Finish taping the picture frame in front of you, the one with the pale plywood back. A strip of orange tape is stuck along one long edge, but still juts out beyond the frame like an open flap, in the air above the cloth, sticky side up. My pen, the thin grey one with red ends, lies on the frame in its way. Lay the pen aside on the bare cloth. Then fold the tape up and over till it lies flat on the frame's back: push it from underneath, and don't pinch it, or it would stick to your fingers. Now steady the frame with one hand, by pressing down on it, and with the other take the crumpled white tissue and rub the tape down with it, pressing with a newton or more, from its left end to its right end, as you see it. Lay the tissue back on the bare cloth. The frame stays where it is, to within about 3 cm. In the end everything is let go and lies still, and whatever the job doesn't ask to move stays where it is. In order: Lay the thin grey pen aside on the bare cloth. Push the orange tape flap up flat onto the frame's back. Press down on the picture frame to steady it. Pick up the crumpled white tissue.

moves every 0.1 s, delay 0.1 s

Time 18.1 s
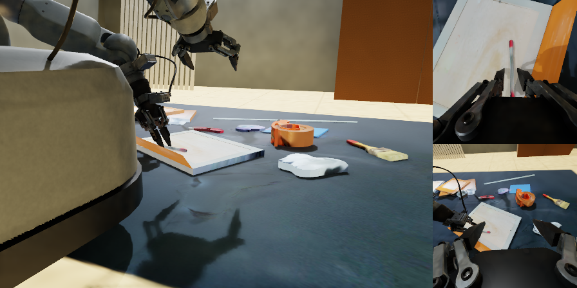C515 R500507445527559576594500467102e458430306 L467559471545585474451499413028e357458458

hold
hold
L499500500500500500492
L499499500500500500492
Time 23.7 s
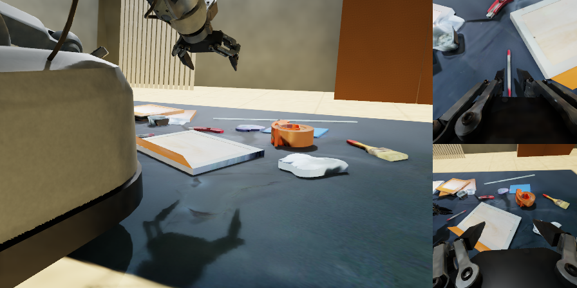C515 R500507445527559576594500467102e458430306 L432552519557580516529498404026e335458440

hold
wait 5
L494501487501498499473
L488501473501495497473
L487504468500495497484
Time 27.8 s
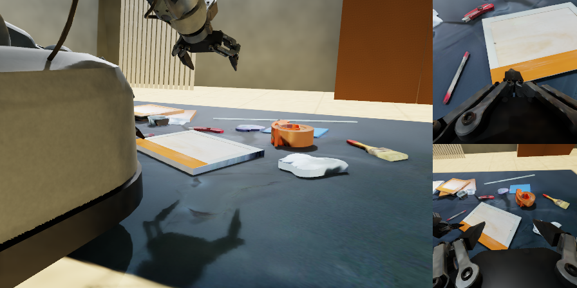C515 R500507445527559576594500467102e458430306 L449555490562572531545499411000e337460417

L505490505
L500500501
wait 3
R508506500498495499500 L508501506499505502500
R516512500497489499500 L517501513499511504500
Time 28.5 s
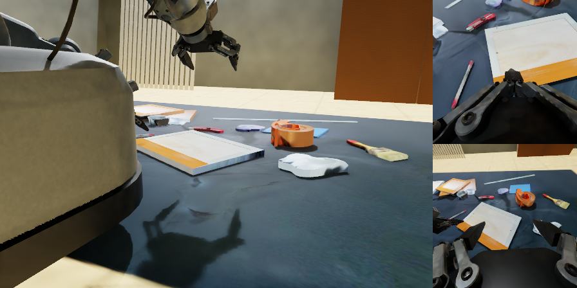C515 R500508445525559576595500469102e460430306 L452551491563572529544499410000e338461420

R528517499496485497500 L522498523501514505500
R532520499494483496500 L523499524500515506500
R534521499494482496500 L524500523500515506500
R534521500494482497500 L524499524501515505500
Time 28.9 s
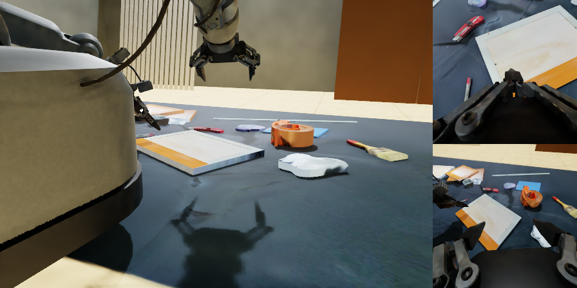C515 R508514445509564577600496492102e479430308 L460552498562577515525499403000e344462436

R535522499494483497500 L523501522500515506500
R535521500495483497500 L523501523500515506500
R534522499494482497500 L525499523500515506500
R533522498494482497500 L524500523500515506500
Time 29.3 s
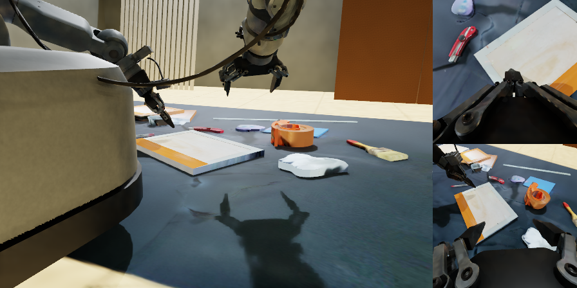C515 R520522445491569572598493519102e501429315 L470552505558582501502499400000e356459456

R534522499494482497500 L523502522500514506500
R534523499494482497500 L520503522500514506500
R535522500494483497500 L513511518501509504500
R534522499494483497500 L507518516501503502500
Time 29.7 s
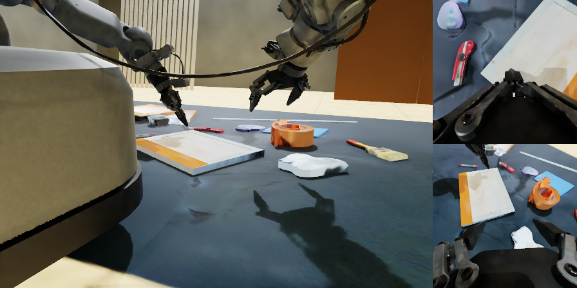C515 R532531445475575561588492546102e517429329 L479552513551585489482499402000e373453470

R533522500495483497500 L500521507
R533522501495483497500 L499516505
R527524501494483497500 L499510503e507495506
R522525502494483498500 L499507501e504495506
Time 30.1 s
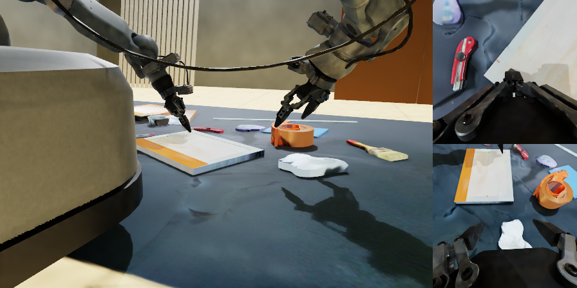C515 R544540444463581546572493569102e525434346 L481559515550586489481498402000e381450473

R513526503495484498500 L498505502
R509524504496487498500 L499502502
R504520502496490499500 L499502501
R502516502497493499500
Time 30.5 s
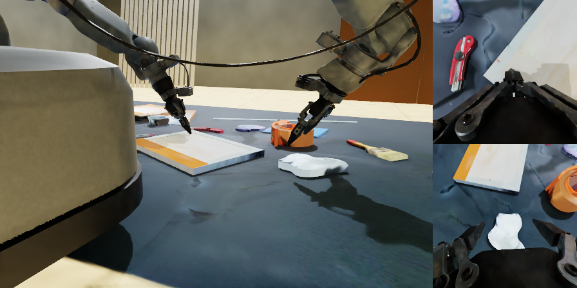C515 R548550445457585532554496584102e527439365 L481560516550586489480498402000e382449474

R500513501497494499500 L499502500
R498511500498495500500
R499509501499496500500
R499508499498496499500
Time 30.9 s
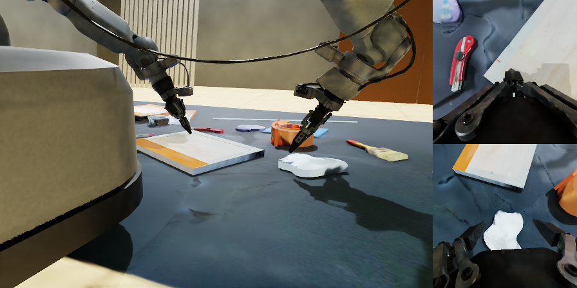C515 R548555446455586525546498589102e527440375 L481560516550586489480498402000e383449475

R499507500498496499500 Le497497505
R498507501499496500500 Le497496505
R498508500499496500500 L496502501
R500505499 L497501501
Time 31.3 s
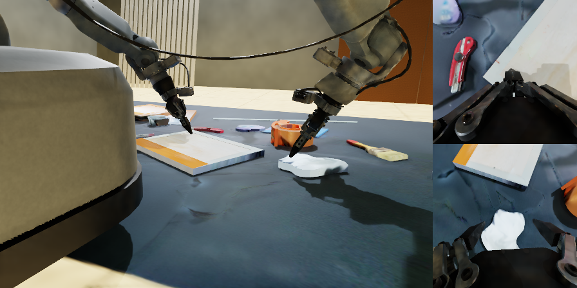C515 R547558446455587521541499591102e527440380 L481560516550586489480499402000e382448476

L498501500
L498501499
L498501499
hold
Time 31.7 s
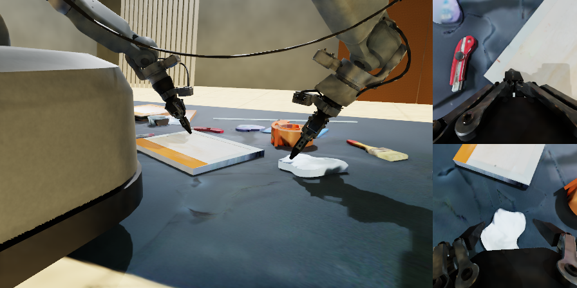C515 R547558446455587520540500592102e526441382 L481560516550586489480499402000e382448476

hold
hold
R500507499500505500500 L500502500
R501513499500509500500 L500503500
R500514496499506501500 L499503500
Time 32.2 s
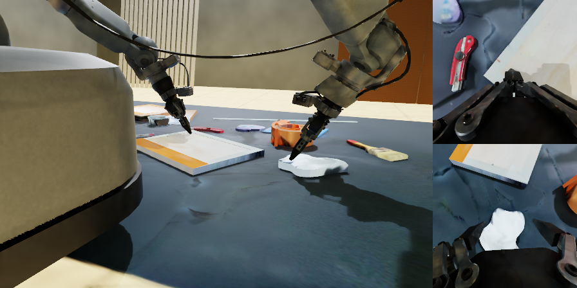C515 R548560446456587522544499590102e526441383 L481560516550586489480499402000e382448476

R500512498 L499503499
R501507501500501500492 L499503499
R501503499500501500492e500500502 L499503499
R501501498500500500480 L499503499
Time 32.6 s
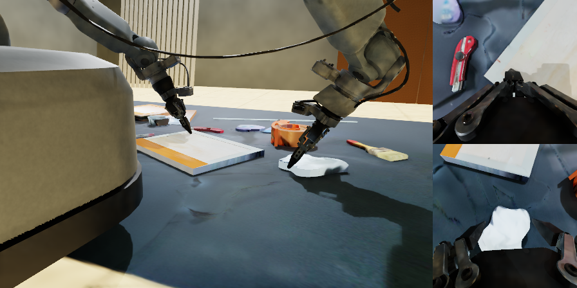C515 R547564445456587523547500588098e525442386 L481560516550586489480499402000e382448476

R501500499500500500484 L499503499
R501500500500501500489 L499503499
L499503499
L499503499
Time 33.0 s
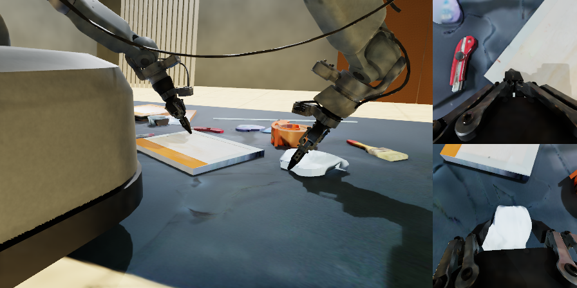C515 R548564445456587523547500588081e525442386 L481560516550586489480499402000e382448476

L499503499
L499503499
R501499500500500499482 L499503499
R501498500500500499482 L499503499
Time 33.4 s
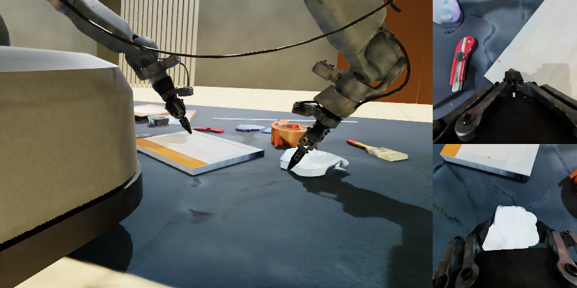C515 R548564445456587523547500588078e525442386 L481560516550586489480499402000e382448476

R499496501500500500469 L499503499
R499495501500500500478 L499503499e499497504
R500495500500499500467 L499503499e499497504
R500496499500499500477 L497503499
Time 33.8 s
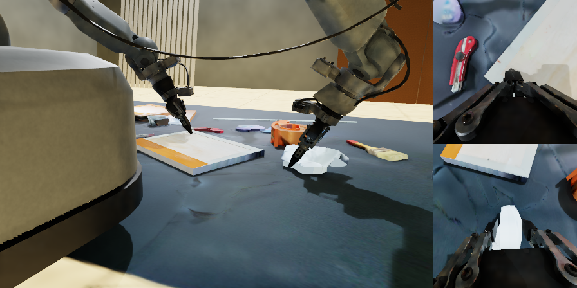C515 R548563445457587524547500588044e525442383 L481560516551585489481498402000e382447477

R500497500500500500461 L497503499
R499498499499500500469 L497503499
R499493499499500500470 L498503499
R500488500500500500470 L497503499
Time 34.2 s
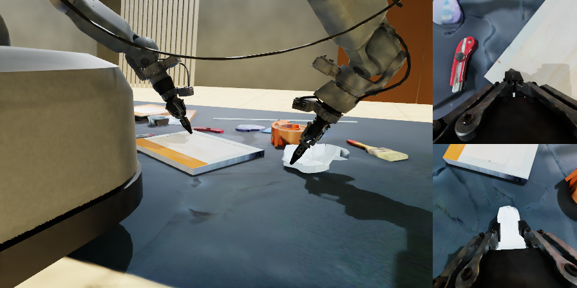C515 R548561445456587523547500588031e526441381 L481560516550586489481499402000e382447477

R500485499500500500470 L497503499
R499486499 L497503499
R498487500 L497503499
R498489501 L497503499
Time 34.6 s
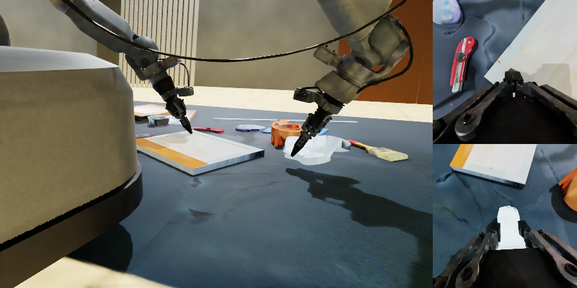C515 R548556445457587523548500588031e527440376 L481560516550586489481499402000e382447477

R499491500 L498503499
R499493500 L497503499e499497504
R500493499e506493494 L497503499e499496505
R499492499e507492494 L497503499
